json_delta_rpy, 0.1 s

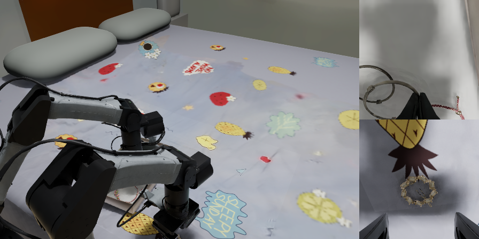R 247 -252 318, 0 1 -100, 99 -15 0, 62. L 364 -24 299, -4 -5 -100, -25 -97 6, 4. Camera -119 -486 976, 70 43 -57, 52 -85 0

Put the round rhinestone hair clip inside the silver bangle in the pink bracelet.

{"left": {"position": {"x": -7.3, "y": -3.0, "z": 2.4}, "rotation": {"roll": -0.1, "pitch": -0.3, "yaw": -4.1}, "grip": 0.00}}
